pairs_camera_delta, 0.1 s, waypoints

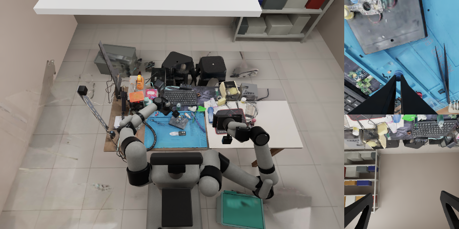R 263 10 929, 0 -36 93, -100 1 1, 89. L -42 -4 1371, 0 52 85, -64 66 -40, 6. Camera 1228, 0 -51 -86

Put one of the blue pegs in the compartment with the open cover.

L: position x=-34 y=-6 z=+25 rotation rx=+0.5 ry=+2.1 rz=+2.9 grip=-1
